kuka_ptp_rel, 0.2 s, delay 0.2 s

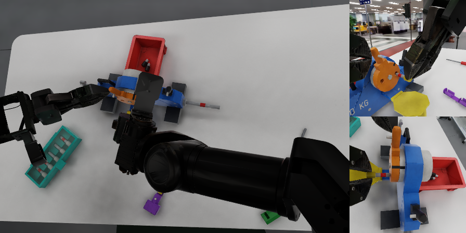R joints -81 -27 104 -104 -148 -13 -50, 486 63 108, 40 33 -86, -15 -90 -42, 12. L joints -67 54 -87 -70 -34 -42 14, 544 126 158, 39 -86 -34, -14 31 -94, 0. Camera 308 -204 862, 23 20 -95, 5 -98 -20

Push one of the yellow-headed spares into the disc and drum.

R: PTP_REL {A1 -0.19, A2 0.21, A3 -0.08, A4 1.30, A5 -0.33, A6 1.03, A7 0.50}
R: GRIP(0.0)
